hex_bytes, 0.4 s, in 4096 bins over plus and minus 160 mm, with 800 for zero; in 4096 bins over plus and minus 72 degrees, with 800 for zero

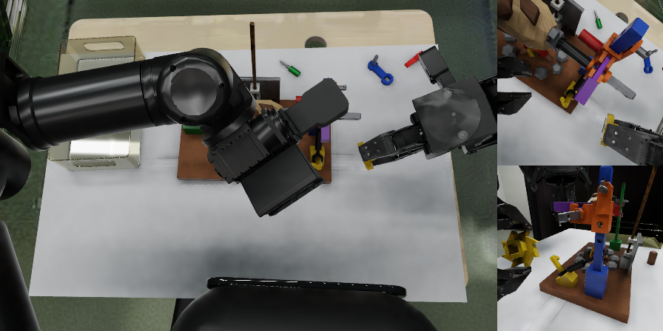R 159 704 225, -90 36 -24, 34 93 15, 45. L 8 685 212, 19 96 22, 53 9 -84, 20. Camera 821, -6 96 29, 100 6 0

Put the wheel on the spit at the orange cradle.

A046AC648A019878FCFFF800800800800800800CC1
